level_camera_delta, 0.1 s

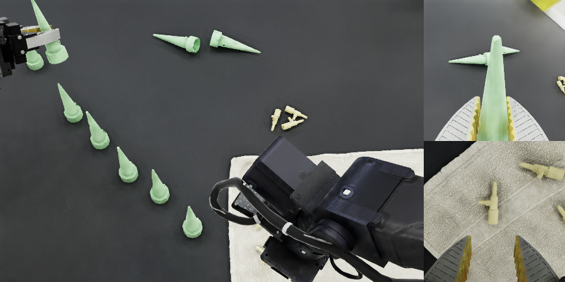R 87 630 174, -15 98 10, 56 0 83, 27. L -254 524 472, 75 36 56, 67 -39 -63, 17. Camera 716, -1 88 48, 100 2 0

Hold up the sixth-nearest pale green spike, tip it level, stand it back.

R500500500500500500501 L459524524520495512483
